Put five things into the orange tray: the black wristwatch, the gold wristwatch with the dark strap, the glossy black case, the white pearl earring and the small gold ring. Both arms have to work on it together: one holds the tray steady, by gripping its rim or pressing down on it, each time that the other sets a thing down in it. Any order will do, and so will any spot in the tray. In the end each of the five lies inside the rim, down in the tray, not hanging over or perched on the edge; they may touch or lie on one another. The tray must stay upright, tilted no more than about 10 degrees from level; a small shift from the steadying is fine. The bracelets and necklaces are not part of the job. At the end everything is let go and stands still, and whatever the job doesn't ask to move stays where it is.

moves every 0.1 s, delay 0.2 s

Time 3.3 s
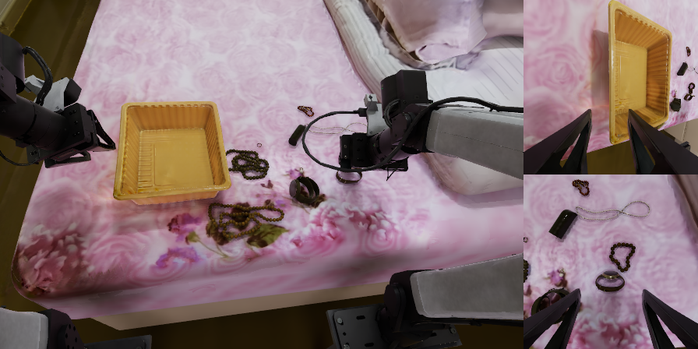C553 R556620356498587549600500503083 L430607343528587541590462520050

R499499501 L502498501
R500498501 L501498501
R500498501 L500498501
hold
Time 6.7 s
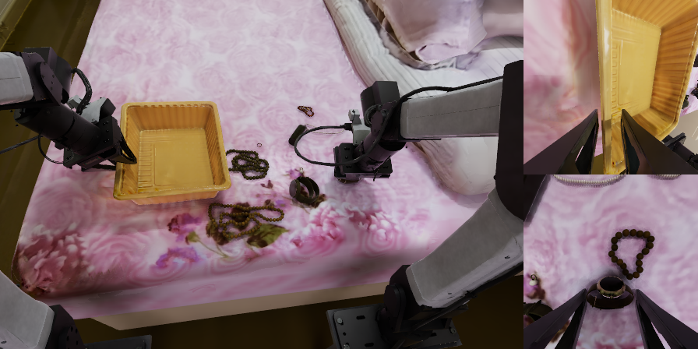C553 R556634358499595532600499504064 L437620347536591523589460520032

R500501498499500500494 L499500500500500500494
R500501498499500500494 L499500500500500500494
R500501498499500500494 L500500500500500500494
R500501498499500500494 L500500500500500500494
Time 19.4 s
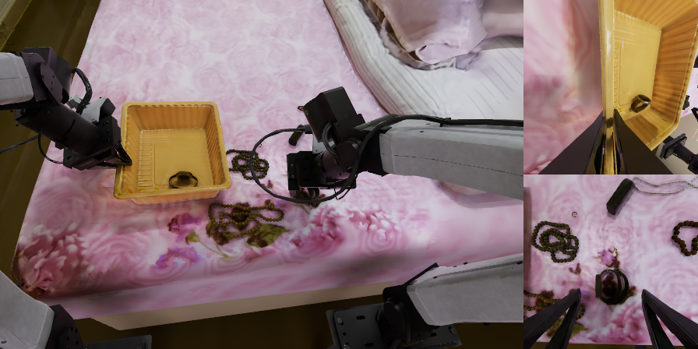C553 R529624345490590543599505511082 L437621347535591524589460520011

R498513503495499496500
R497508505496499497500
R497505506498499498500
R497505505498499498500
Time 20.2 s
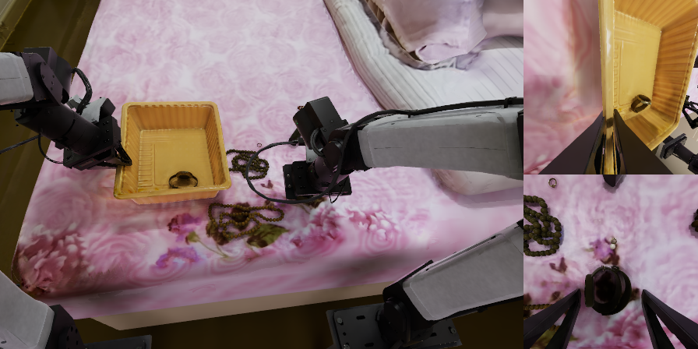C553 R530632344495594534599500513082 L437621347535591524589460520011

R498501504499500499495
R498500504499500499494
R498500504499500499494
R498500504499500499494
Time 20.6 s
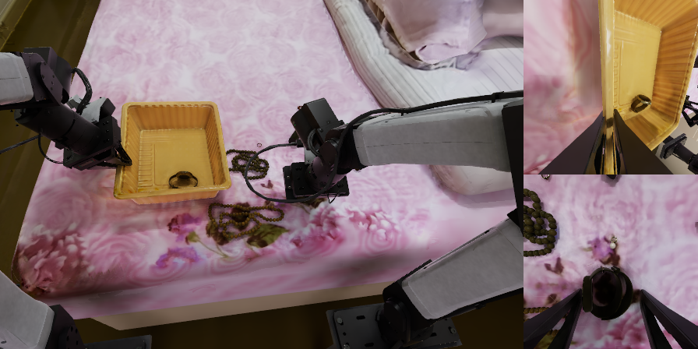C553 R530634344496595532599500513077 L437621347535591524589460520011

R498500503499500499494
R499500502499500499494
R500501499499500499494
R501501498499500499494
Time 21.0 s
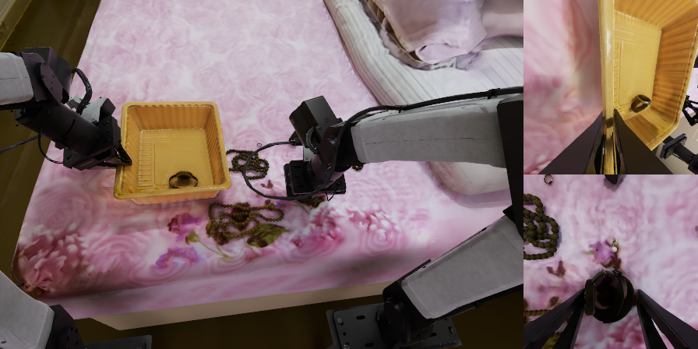C553 R529633345496594533599500513068 L437621347535591524589460520011

R501501498499500499494
R501501498499500499494
R501501499499500499494
R501501499500500499494
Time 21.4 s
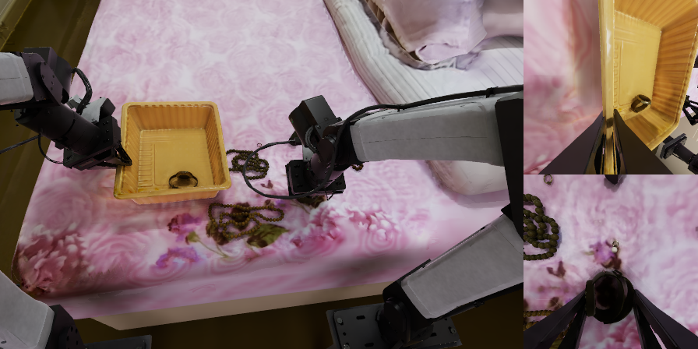C553 R529633345496595532599500513059 L437621347535591524589460520011

R501501499500501500494
R501500499500500500494
R501500499500501500494
R501501499500500500495
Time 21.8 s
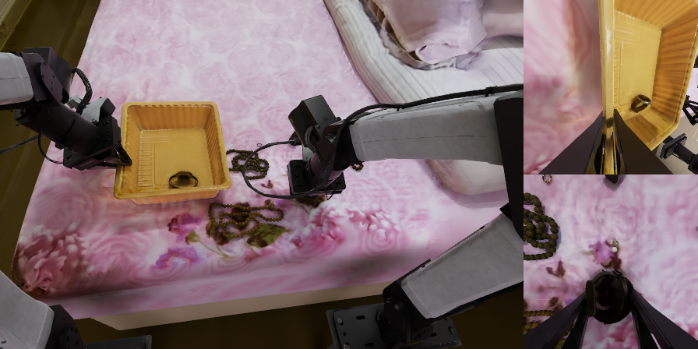C553 R529633345496595532599499513054 L437621347535591524589460520011

R501500499500500500507
hold
hold
hold
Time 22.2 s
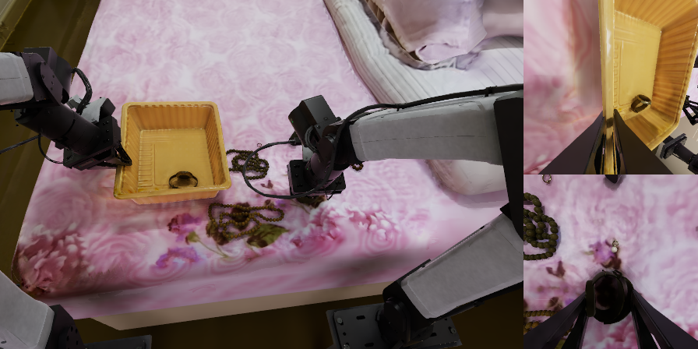C553 R529633345497595532599499513054 L437621347535591524589460520011

hold
R500489500504500502500
R500477500509500504500
R500457501515499508500
R499441503520499511500
R490434507519496510500
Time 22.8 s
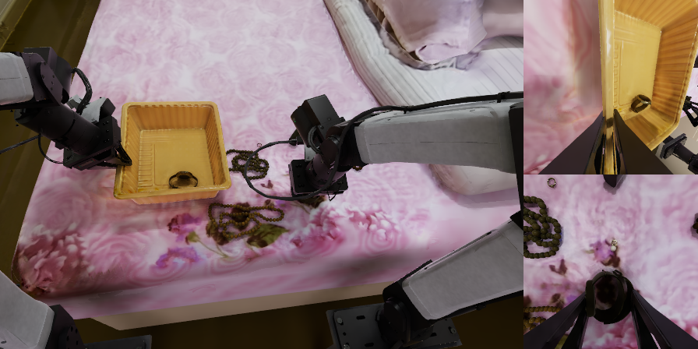C553 R529630345495593535599501513054 L437621347535591524589460520011

R481435509516493508500
R471453513508490503500
R461463517503488501500
R458473518500487499500
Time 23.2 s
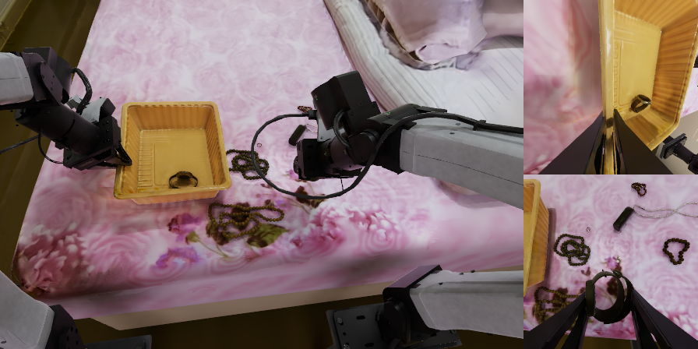C553 R527612347485584552598508517054 L437621347535591524589460520011

R469485512499491499500
R468490511498491499500
R464492512496490498500
R454491518495488497500
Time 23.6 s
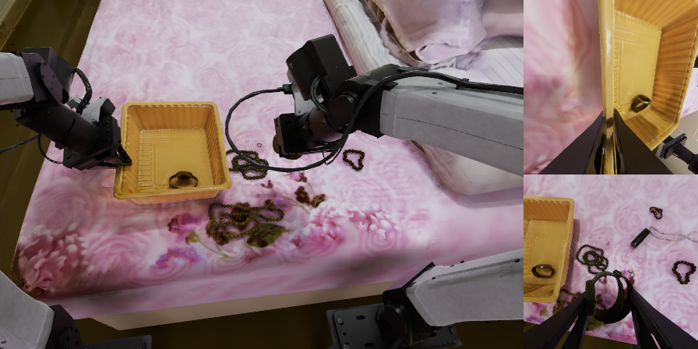C553 R516604352481585550596506526054 L437621347535591524589460520011

R463492514497490499500
R465495511497490499500
R464498510496490498500
R454498516496489498500
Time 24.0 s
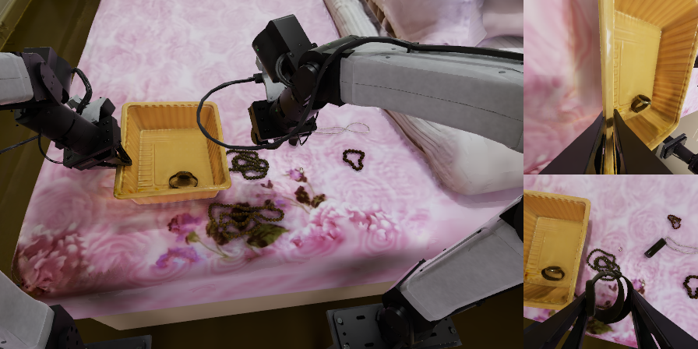C553 R506604356481588544594504534054 L437621347535591524589460520011

R463498512497491499500
R465499510497492499500
R464499510497492499500
R454499515498490499500
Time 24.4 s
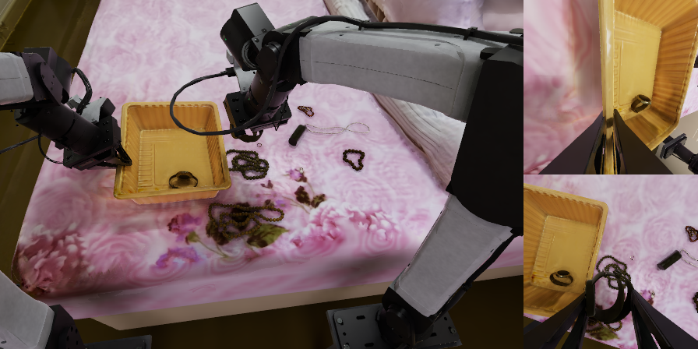C553 R495604361481590539591502542054 L437621347535591524589460520011

R463501510498492500500
R465503508498492500500
R464502510498492500500
R455501515499491501500
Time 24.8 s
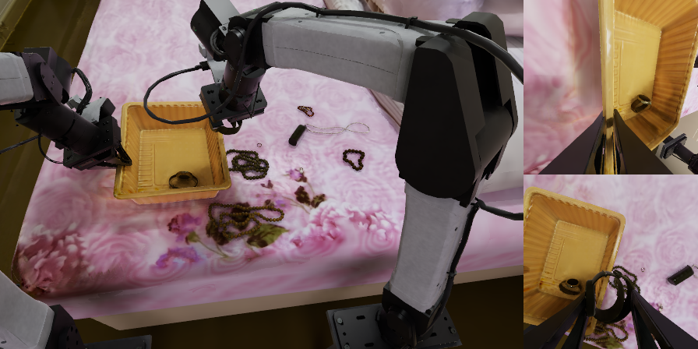C553 R484605365480591536588501548054 L437621347535591524589460520011

R463503510499492501500
R465510507498492501500
R465514508498493500500
R458516513499492501500
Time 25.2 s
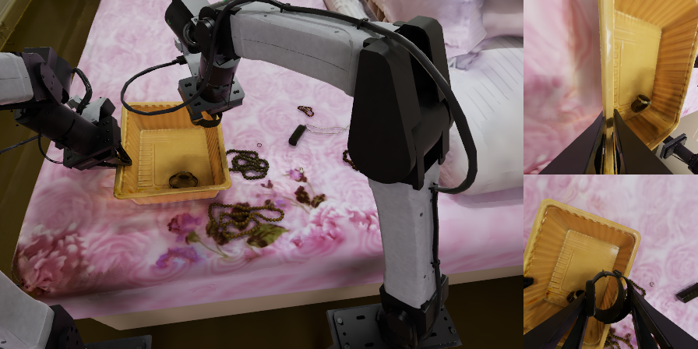C553 R474606370479592534585500553054 L437621347535591524589460520011

R466514508499493501500
R473522503498494500500
R477528503498494499500
R474532506498494499500
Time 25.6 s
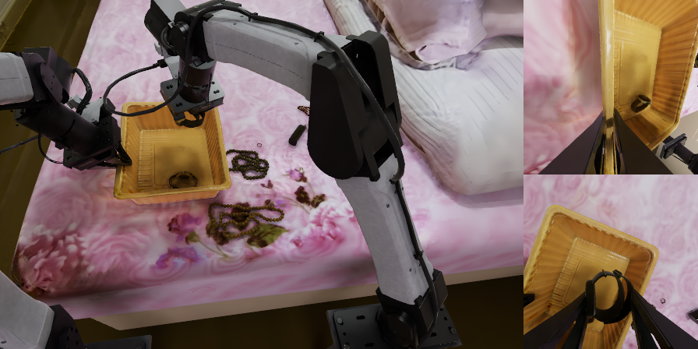C553 R464611374478592532582500557054 L437621347535591524589460520011

R477529504498495499500
R482527501498496499500
R487522499498497500500
R488518500498497500500
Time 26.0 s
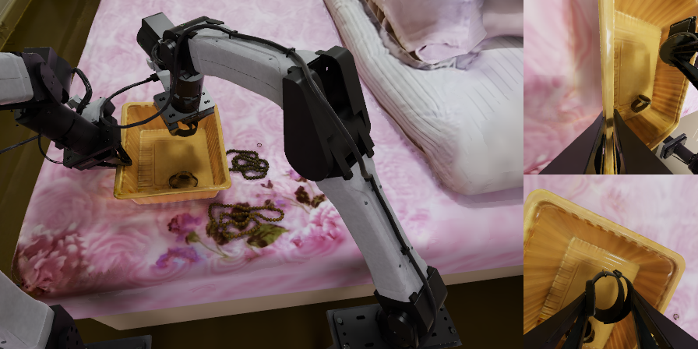C553 R460620376480593529580499559054 L437621347535591524589460520011

R488517501499497501500
R488517501499497501500
R489514500
R488513500499498501500
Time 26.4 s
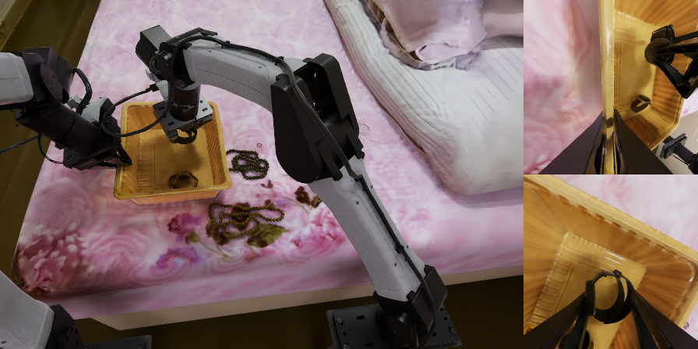C553 R459625376482594527580498560054 L437621347535591524589460520011

R488513501
R488512500
R489512499499498501500
R489511500
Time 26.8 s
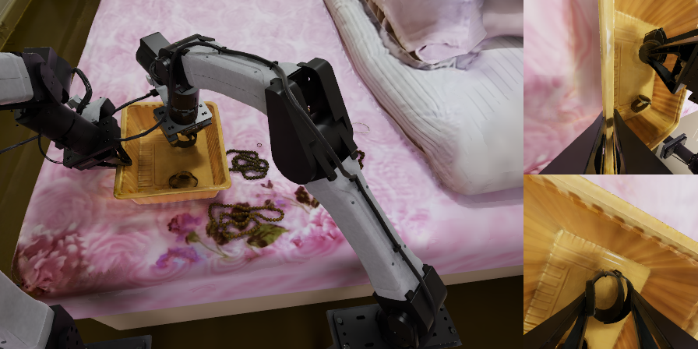C553 R459629376483595526580498560054 L437621347535591524589460520011

R489510500
R491508498
R491505498499498502522
R491505498499498502522
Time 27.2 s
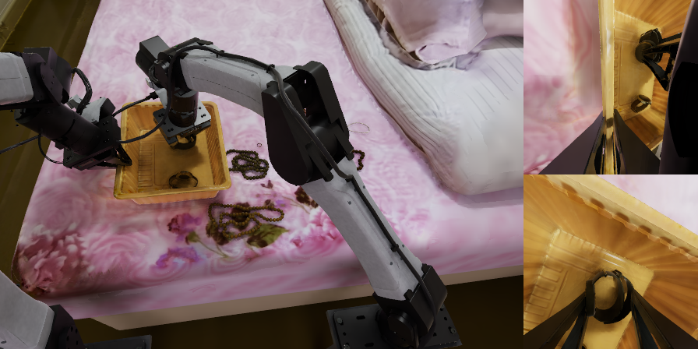C553 R458630376483595526580498560054 L437621347535591524589460520011

R491505498499498502513
R493505498
R495504498
R496502500
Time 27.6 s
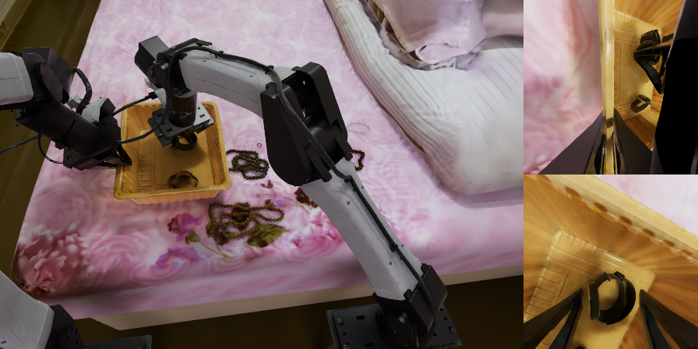C553 R457631376483595526579498561075 L437621347535591524589460520011

R498500501
R499500502
hold
hold
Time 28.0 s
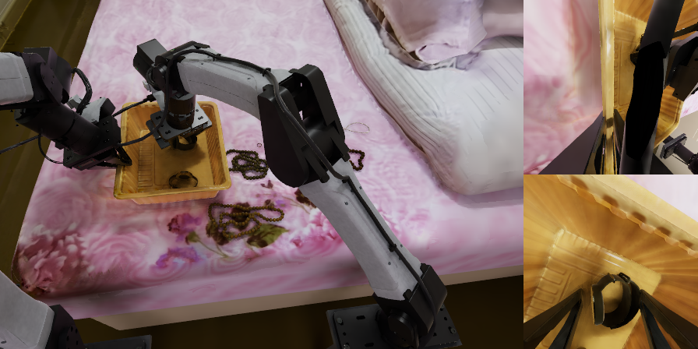C553 R456632376482595525579499562076 L437621347535591524589460520011

hold
hold
hold
R501485500502500501500
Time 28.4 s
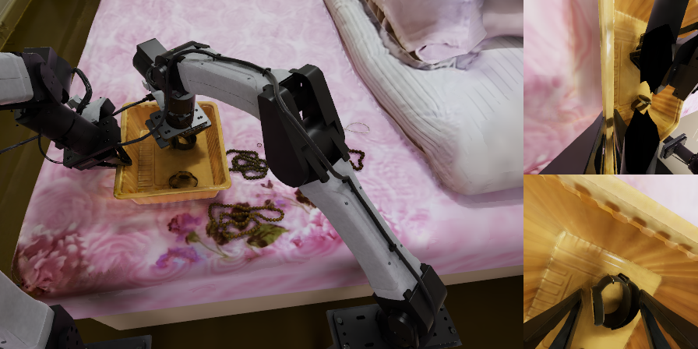C553 R456632376481595525579499562076 L437621347535591524589460520011

R501469500504500503500
R505447501505503507500
R508424502507507511500
R506427503507507511500
R519425506507512511500
R535434507505518510500
R549453509502522507495
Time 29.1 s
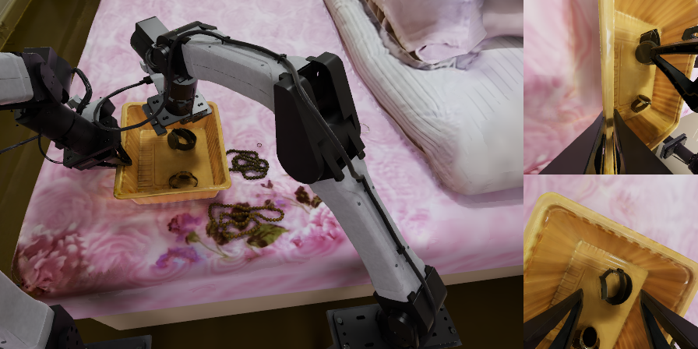C553 R456618376475592530580501560076 L437621347535591524589460520011

R552462513502524507495
R547468514503523506494
R545477513503523505494
R545481511503523504494
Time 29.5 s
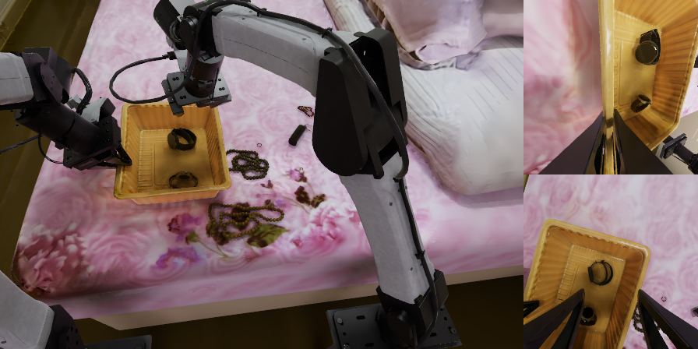C553 R469608377476591534589506546071 L437621347535591524589460520011

R541483510503521504494
R544482512504522504494
R545481513505523504494
R541481511505521504494
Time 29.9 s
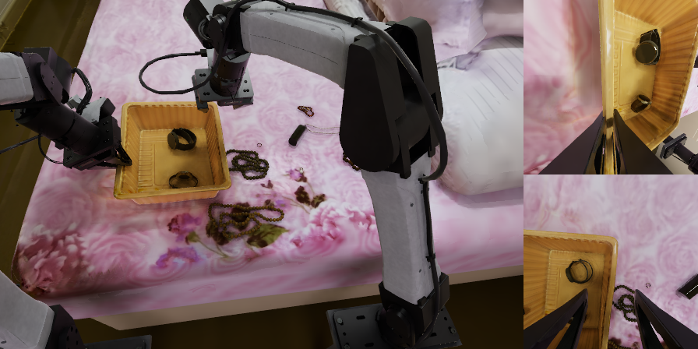C553 R481608379483592536596507528062 L437621347535591524589460520011

R543483511505522504494
R545484511506523504494
R541485510505521503494
R543486511506522503494
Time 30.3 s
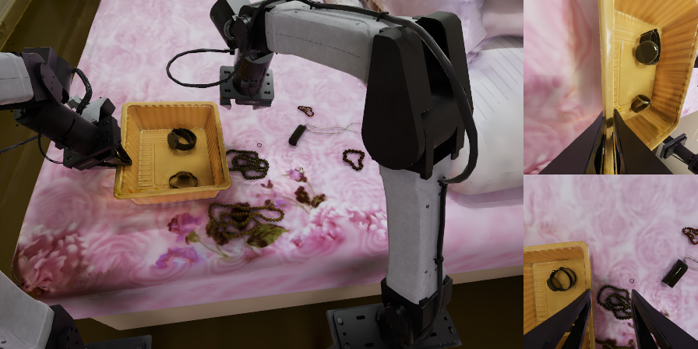C553 R493609382488592538599508510053 L437621347535591524589460520011

R544487512506523503495
R541488508506521502500
R543490509506522502500
R544492510506523502500
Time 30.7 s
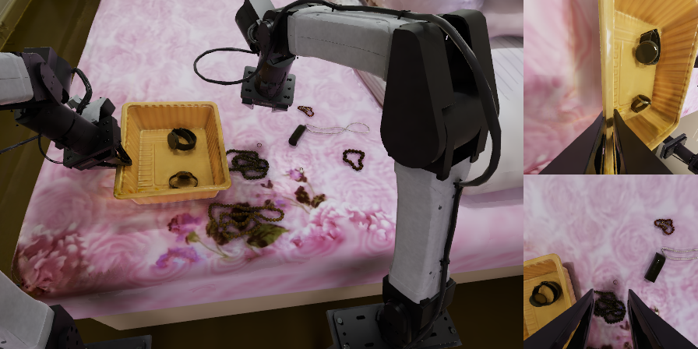C553 R505611384495591540599509491045 L437621347535591524589460520011

R542493509505522501500
R541498509504521500500
R537502507503519500500
R533506505502517499500
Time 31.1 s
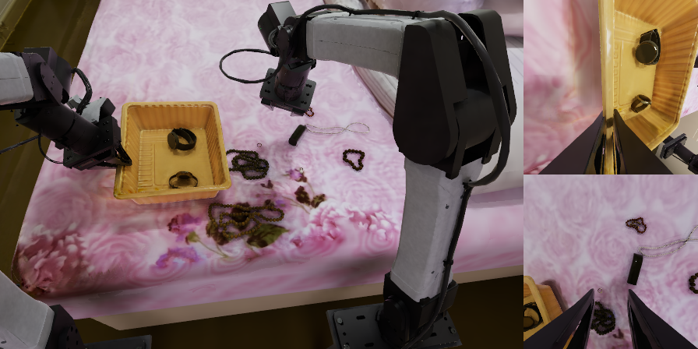C553 R517614387502591541596510473045 L437621347535591524589460520011

R529506504502515499500
R523504504502512498500
R517507502501509498500
R512510501499507497500
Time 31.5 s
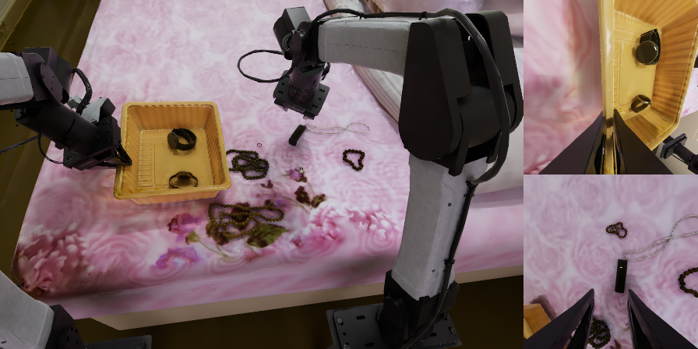C553 R525617388507591540591510461045 L437621347535591524589460520011

R511513500498507497500
R511514499498506497500
R511511499498506497500
R511508500499506497500
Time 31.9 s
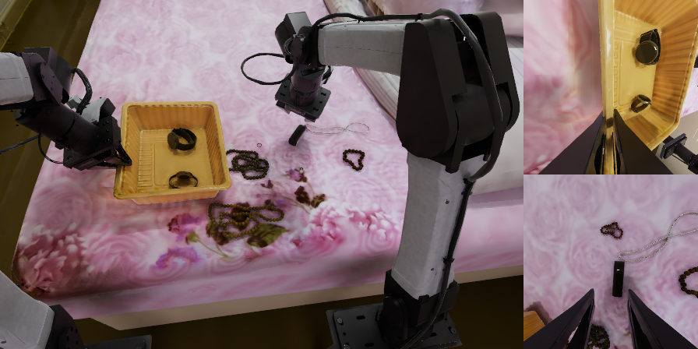C553 R526620389509592539590509458045 L437621347535591524589460520011

R511509500499506497500
R511508500499505497500
R510505500500505497500
R510502501500505497500
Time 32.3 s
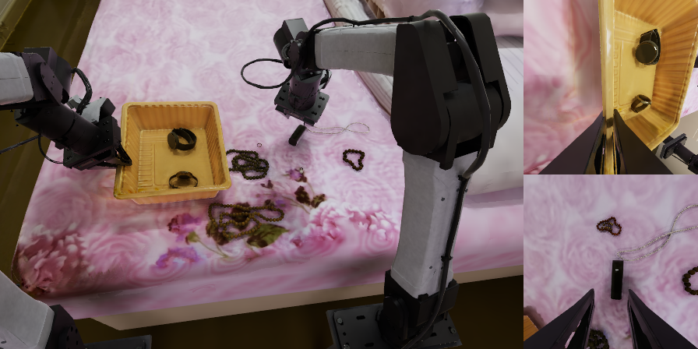C553 R526623389510593537590508457045 L437621347535591524589460520011

R510501500500505497500
R510501500500505497500
R510499500501504498500
R510499500501504498500
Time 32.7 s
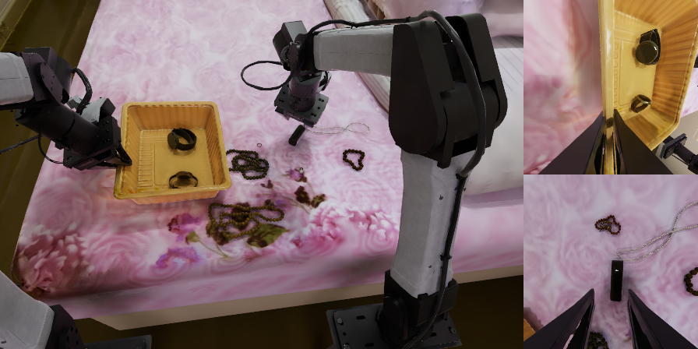C553 R526624389510593536590507456045 L437621347535591524589460520011

R509499500501504498500
R506499499500503498500
R504499499
R502500498
